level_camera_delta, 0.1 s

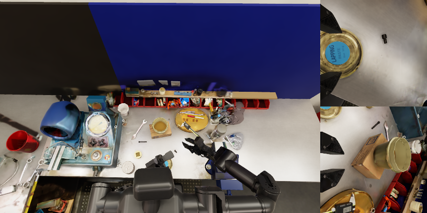R 181 1230 323, -58 65 50, 66 1 75, 28. L 28 1321 186, 30 94 16, 47 0 -88, 74. Camera 1402, 0 89 45, 100 1 0

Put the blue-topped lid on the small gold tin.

R500500500500500500501 L500508500500505500501
